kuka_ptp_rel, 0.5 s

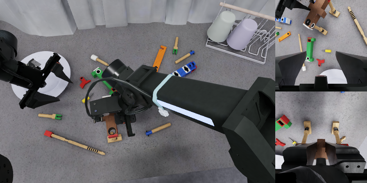R joints 32 120 81 -36 -13 -52, 346 7 125, 4 32 -95, -100 9 -1, 18. L joints 0 137 127 -84 32 -27, 443 145 194, -12 -51 -85, -47 78 -41, 65. Camera 157 6 756, 36 -11 -92, -29 -96 1

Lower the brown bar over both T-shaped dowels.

R: PTP_REL {A1 0.09, A2 0.03, A3 -0.11, A4 0.20, A5 -0.12, A6 -0.06}
R: GRIP(0.0)
L: GRIP(66.2)
